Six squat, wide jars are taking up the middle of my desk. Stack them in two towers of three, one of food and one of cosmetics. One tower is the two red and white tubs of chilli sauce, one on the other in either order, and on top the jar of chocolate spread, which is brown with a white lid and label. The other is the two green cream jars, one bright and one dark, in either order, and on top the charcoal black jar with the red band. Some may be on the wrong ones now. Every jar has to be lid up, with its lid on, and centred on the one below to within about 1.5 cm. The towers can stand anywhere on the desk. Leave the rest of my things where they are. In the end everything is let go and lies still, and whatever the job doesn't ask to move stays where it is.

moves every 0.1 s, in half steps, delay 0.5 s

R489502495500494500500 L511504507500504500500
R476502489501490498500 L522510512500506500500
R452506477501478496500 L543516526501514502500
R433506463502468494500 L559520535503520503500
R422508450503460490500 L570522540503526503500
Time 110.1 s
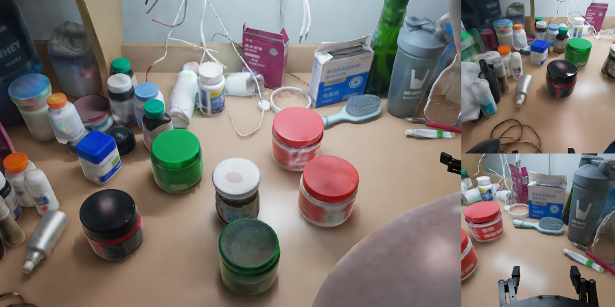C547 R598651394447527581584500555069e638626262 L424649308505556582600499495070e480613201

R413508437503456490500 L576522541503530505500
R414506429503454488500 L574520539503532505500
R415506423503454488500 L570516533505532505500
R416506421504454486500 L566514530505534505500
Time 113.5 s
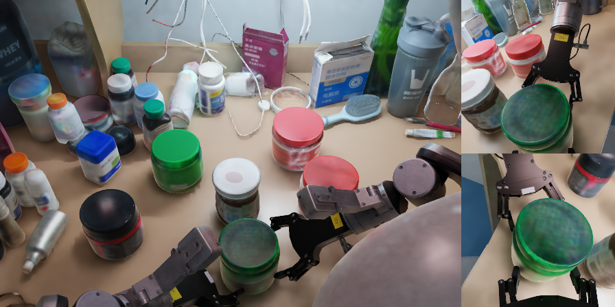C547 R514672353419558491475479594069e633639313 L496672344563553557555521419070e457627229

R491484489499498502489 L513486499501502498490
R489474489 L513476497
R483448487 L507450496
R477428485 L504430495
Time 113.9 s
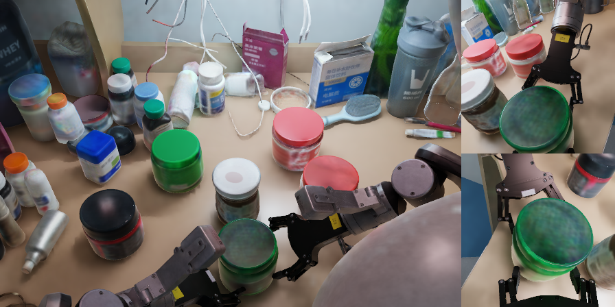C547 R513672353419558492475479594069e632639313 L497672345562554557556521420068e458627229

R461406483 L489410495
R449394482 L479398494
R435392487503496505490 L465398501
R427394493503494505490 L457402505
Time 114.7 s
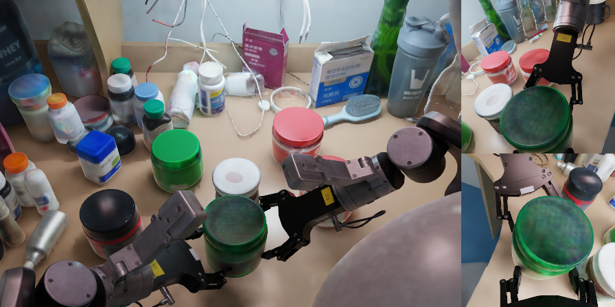C547 R507654353420560493476480595066e626639321 L490654345561555557556520420067e452623229

R465458584503494503490 L495468596
R470468587503494505490 L500474599
R472482590501496504490 L503486602e490496607
R469488591e467450551 L501494604e495490604
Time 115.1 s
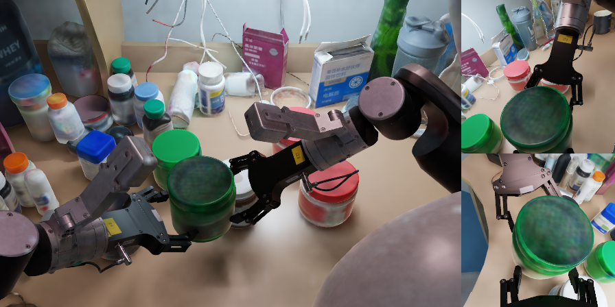C547 R496639360420559493477480595065e612637334 L479638352561554558557521421067e443618237

R460502587499496504490e460448547 L492508599
R455514583 L486518596
R449524565 L483528578
R450526548499496502504 L483530564
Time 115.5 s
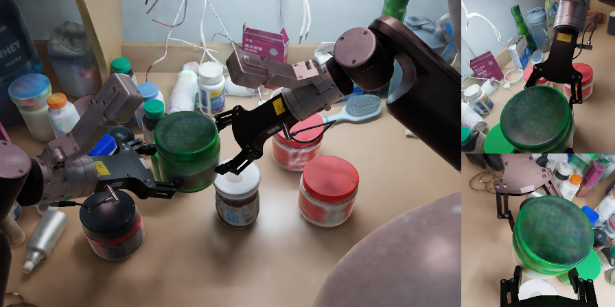C547 R490634380420559493476479595065e605628347 L473634372561555557557521420066e437616257

R458522524 L494528538e502484538
R469516506 L502520521e495484519
R475502493e492490506 L509508506
R483492487e498492506 L516498500
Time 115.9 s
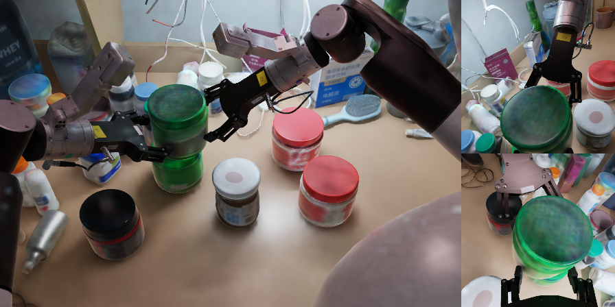C547 R485638400419558492475479595063e597619355 L467638392561555557556521420065e437615276

R487488486501496504500 L521492499
R487488486501496504500 L521492499
R487488486501496504500 L521494499
R487488486501496504500 L521494499
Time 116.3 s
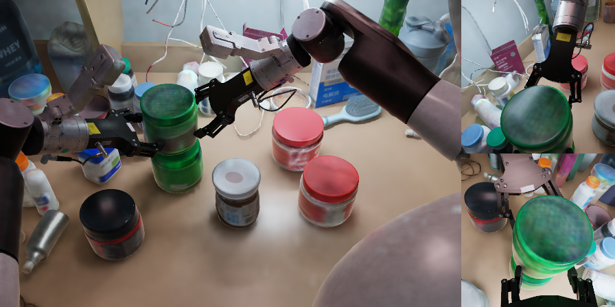C547 R480645407420559492475479595063e590615357 L462644399561555557556521420065e438613284

R487488486501496504500 L521492499
R487488486501496504500 L521492499
R485488486 L521494499
R485488486 L521494499
R487488486 L521492499
R487488486 L521492499
R485488486 L521494499
R489494487 L523502500
R492502485 L525512499
R494510484 L528518497
R494510484 L530522498
R492506485 L527516499e497498497
R489502487 L523512500e494492498
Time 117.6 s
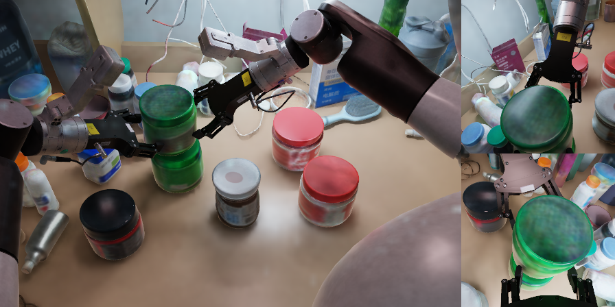C547 R480645407419559492476479595062e590615357 L462644399561555557557521420065e438613284

R484496483501496504500e501494504 L519506497
R484494483501496504500e501494504 L519504497
R493498488501494502514 L514504495501504498514
R498500491499494502505 L508506494
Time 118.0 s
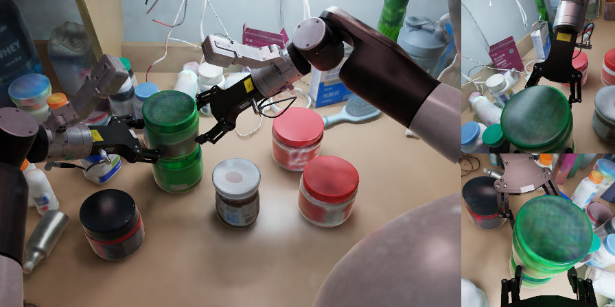C547 R481649407419559492476479595062e591616357 L463648399561554558557521420065e439613283

R505502497499496502505 L498506491
R512504508 L487504494
R512504508 L488502497e490488497
R507504504 L494498498e490488497
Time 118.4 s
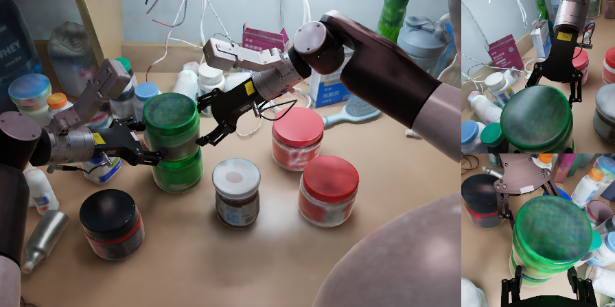C547 R481650407419558493476478595063e592615357 L463650399561554558557521420065e438612283

L492500498
hold
hold
hold
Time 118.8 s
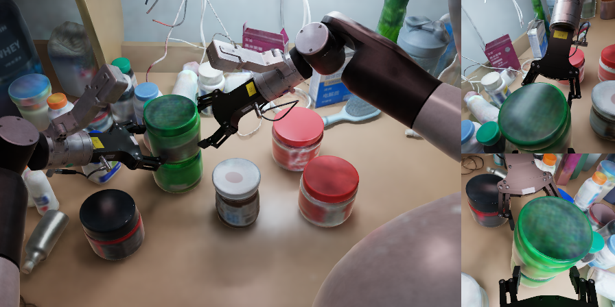C547 R482650407419557491474478594068e592615357 L463651398563554557555521419069e438612283

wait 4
R517498505 L491500487
R533496509 L482500476
R566488518508498494500 L492502444500496500500
R590480520515496490500 L512502418501492502500
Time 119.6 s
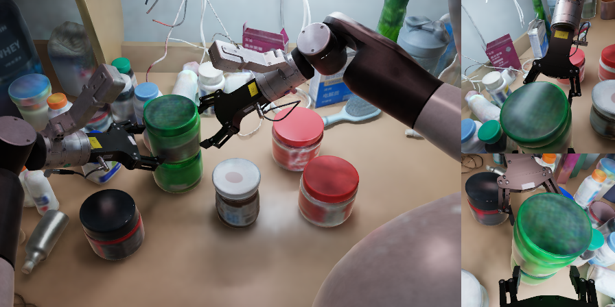C547 R482650407419557491474478594068e593615357 L462651398563554557555521419069e437611282

R616482523520496489500 L545514396499490504500
R630488517518494486500 L576518388499490502500
R638500512516494488500 L601524395499494502500
R638508511513496491500e610478482 L609528405498494501500
R642524503508496494500e611476474 L618530418498494499500
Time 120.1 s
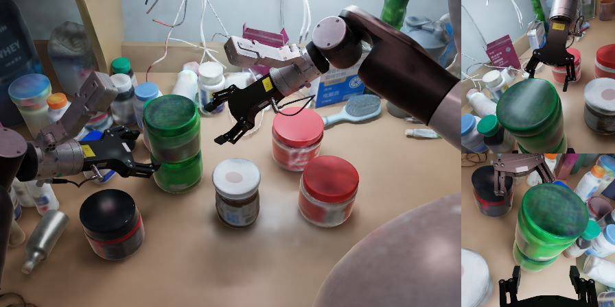C547 R491648409420559491472476593068e600615358 L461650390561553559557522421069e434610274

R645534500506496493500 L619532429498496499500
R638548488499494496500 L627536445498496499500e534548474
R634552480496494499500 L635536462499496498500e551576489
R613564464489494503500 L641534493498496491500
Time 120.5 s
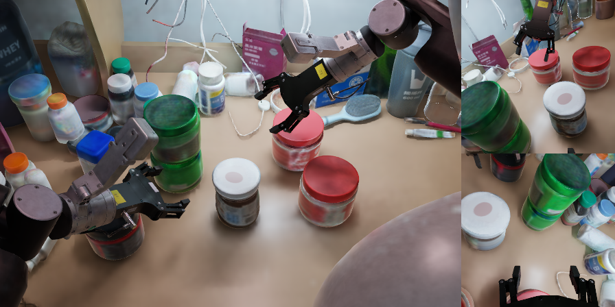C547 R517646411425566495465467588068e620613356 L476652371555553564563524426069e431607252

R595572449484494506500e552486462 L634538518498496493500
R552572439479494507500e532494475 L609532548500498494500
R524568436479496507500 L586528565500498494500
R498548448483496508500 L550518559
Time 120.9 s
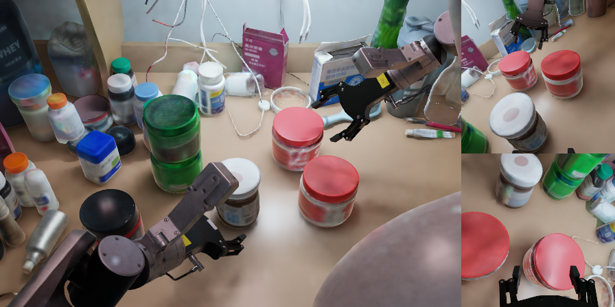C547 R544652409426567493460465585068e638610350 L500659359551554567566525429069e435611245

R493536463486496505500 L534510544
R493516481493498502500 L512504524e522516516
R496508493e501494504 L506500508e514510502
hold
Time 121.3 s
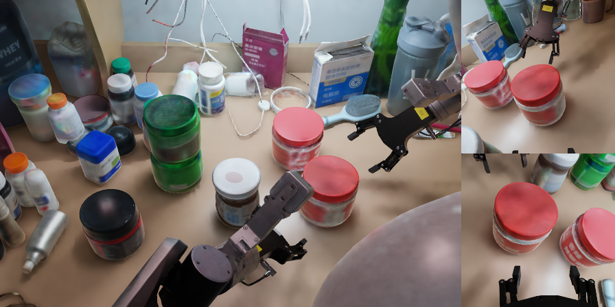C547 R559664399423561483458472586068e647608343 L523667364551554567569522431069e448628252

hold
hold
hold
hold
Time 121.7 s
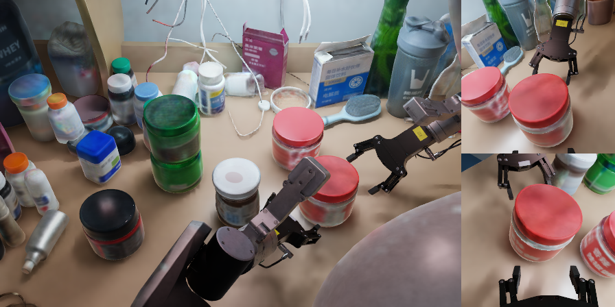C547 R558669393421557477457477587068e647611342 L529670372551553568569522431069e454634260

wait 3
R491504495 L509504506
R480506490 L515508512
R469508483 L526506519
R465510478 L529504524
R474506482 L523500521
R483504487e500492506 L515498514
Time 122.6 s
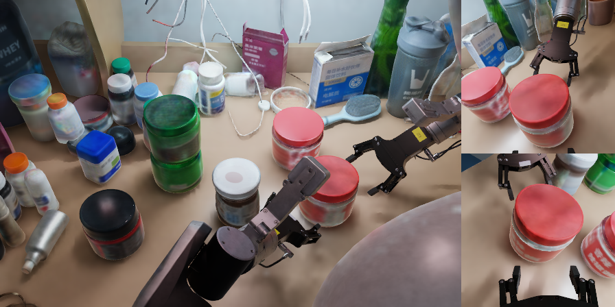C547 R558670393421557477457477587068e647610342 L529670372551553568569521431069e456634260

R490502491e502488507 L508498508
R496500493 L507498506
R497500495 L507500504
R495502495 L507500504
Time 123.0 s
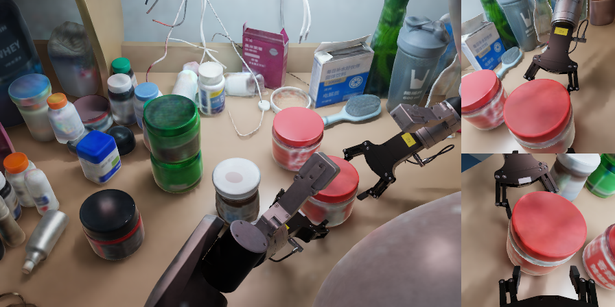C547 R552671391421557477458476587068e646611342 L533671376551553568569521431069e459636264

R498502493500500500495 L507498504501500498495
R496502493500500500495 L508496502501500498495
R496500491498500499489 L510496501501500498489
R495500488498498499489 L512494501501500498489
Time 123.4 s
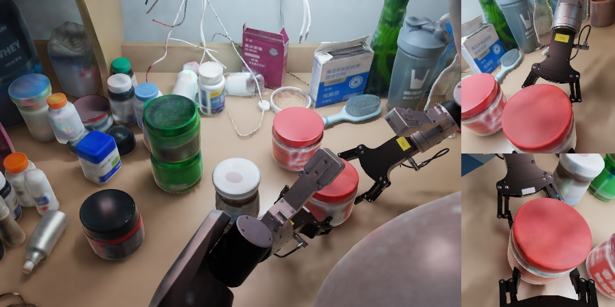C547 R550671389421557477457476587068e647610343 L535671377551553568569521431069e460637265

R493490488498498501490 L512486501501502498490
R490482485498498501492e507486504 L512476501
R488460484499498502492e514478504 L512454503
R487440486499496502493 L511432505505504497490
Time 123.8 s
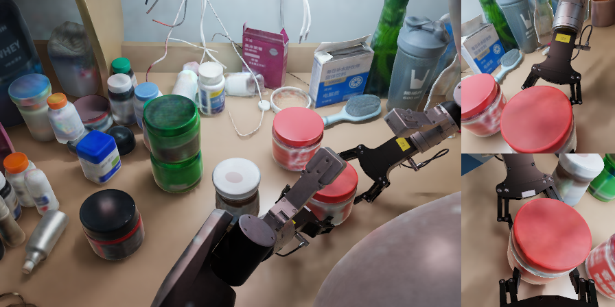C547 R550671389421557478458476588067e647609343 L535671378551553568570521432068e461637266

R485418488499498504490 L510408509505506497490
R483402487499500504490 L510392509505506497490
R479396494501502504504 L505386518507510498490
R475398500501502504500 L502386523505512497490
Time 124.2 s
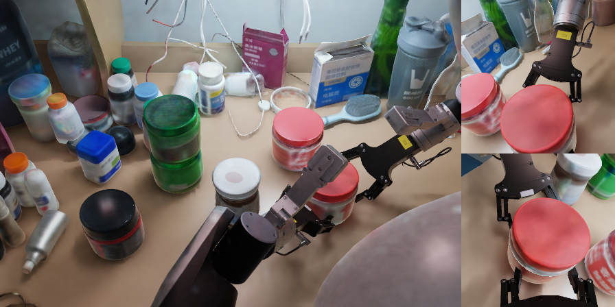C547 R551669389422559479459477588064e649607343 L536670378550555567570520431067e461637267

R469416514500504506500 L496404538505512497490e489478557
R465434528500504506500 L493422550507514496490e490474559
R458458547499506504500 L487448571505514495490
R452472562499508504500 L481462586505516497490
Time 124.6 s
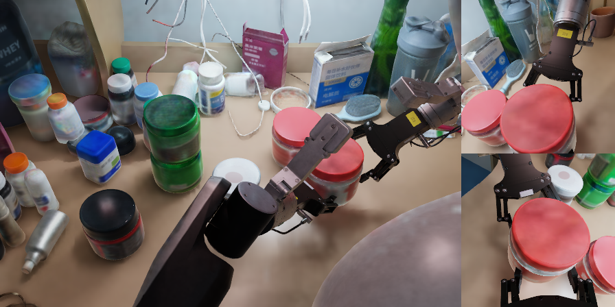C547 R550654390422559481462478590063e652601343 L535655379551555566568520430066e459635272

R453488568499508504500 L481478592505516497490
R456500569499506504500 L486488591505514497490
R463508558499504504500 L493498579502512499490
R467510551499504504500 L500500570502510499490
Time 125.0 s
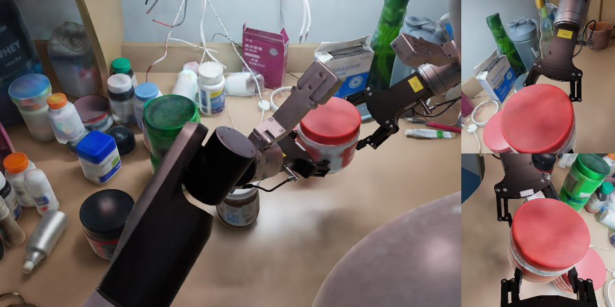C547 R547640397420559487468477592063e651599345 L531641387556555562563520425065e456630283

R476514529 L508502546502508499504
R479514509 L512504526502506499500
R483508495 L516498509502506499500
R483502487e496494505 L516490502
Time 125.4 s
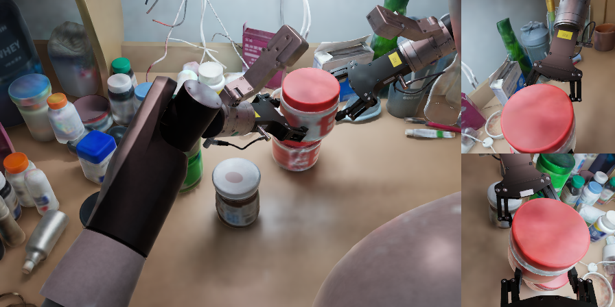C547 R542639413419558494476476594063e641602352 L525640405562554557557520420065e455622296

R483498485e499492504 L518488501505504497500e510506503
R485496486 L519486499505504497500e510506501
R485496486 L521486499
R485496486 L519484499
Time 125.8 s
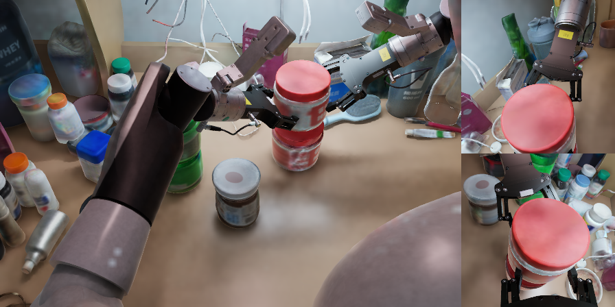C547 R540642421418558497480476595063e635603356 L523643414563554555554520418064e458619303

R486496484 L519484499
R486496484 L519486499
R486496484 L519486499
R486496484 L519486499
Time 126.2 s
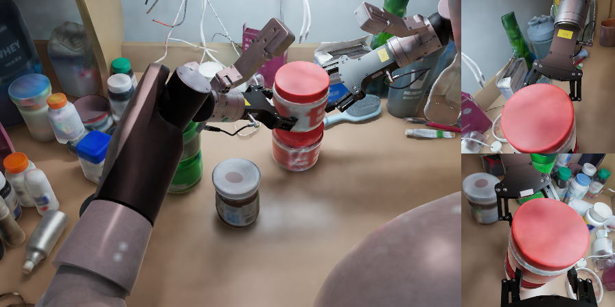C547 R540642422419558497479476595062e635602356 L522644414563554555554520418064e458619303

R486496484 L519486499
R486496484 L519486499
R486496484 L519486499
R486504484 L519490497
R486510484 L519496497
R486516484 L521500498
R486518484 L521500498
R486520484 L521500498
R488520484 L521500498
R488518484 L521498499
R485516486e497496503 L521496499
R485514486e497494503 L519494499
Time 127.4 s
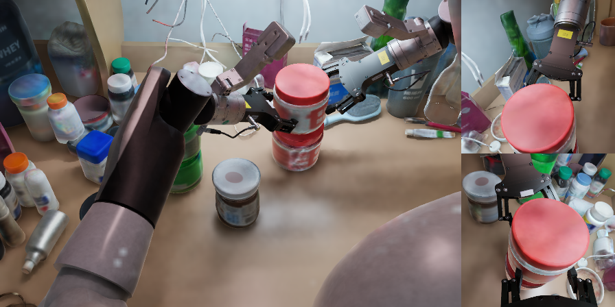C547 R540644421418557497479476595062e635602356 L523646414563554555554520418064e459620303

R486512484 L521492499
R493510488498496499514 L514496495503504497514
R501510490498496499505 L508498494
R507508496498496499505 L498502493501502498505
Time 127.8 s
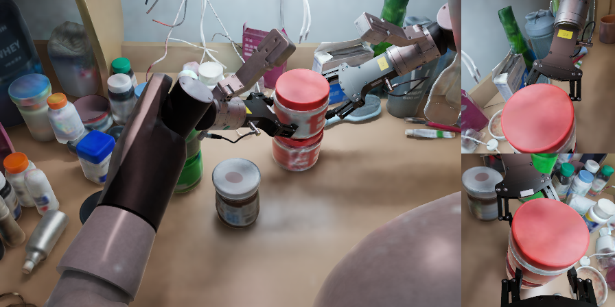C547 R540647421418557497479476595062e635603356 L523648414563554555554520418064e459621302

R516506509 L485506496
R511504507 L484504498
L492502500
hold
